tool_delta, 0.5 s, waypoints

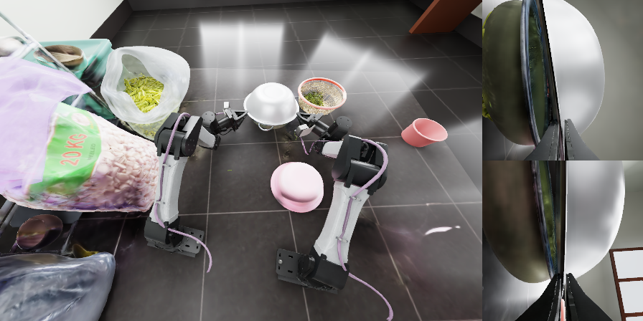R 262 506 493, -70 -4 71, 6 -100 0, 4. L 8 500 505, 88 -13 45, -11 -99 -8, 4. Camera 604, -2 89 45, 100 3 0

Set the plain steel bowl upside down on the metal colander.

R504473496504502502498 L496457492512500490497
